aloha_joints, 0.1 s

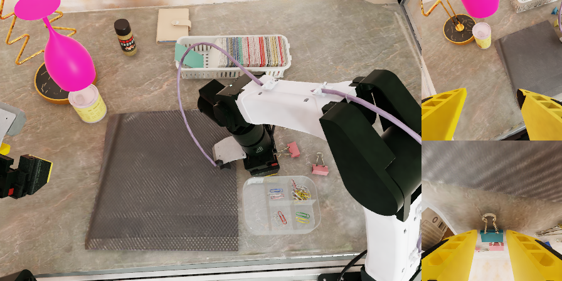R joints 39 118 77 -61 16 -55, 279 -139 15, 3 -35 -94, 100 10 -1, 44. L joints 18 55 48 -54 22 34, 235 304 166, 52 -25 -82, -42 -91 1, 79. Camera -21 -11 703, 45 -1 -89, -5 -100 -1
[0.319, 0.965, 0.834, -0.951, 0.379, 0.597, 0.85, 0.679, 2.057, 1.343, -1.061, 0.288, -0.957, 0.48]

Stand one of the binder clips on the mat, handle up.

[0.319, 0.965, 0.834, -0.951, 0.379, 0.597, 0.86, 0.677, 2.064, 1.336, -1.048, 0.289, -0.950, 0.48]
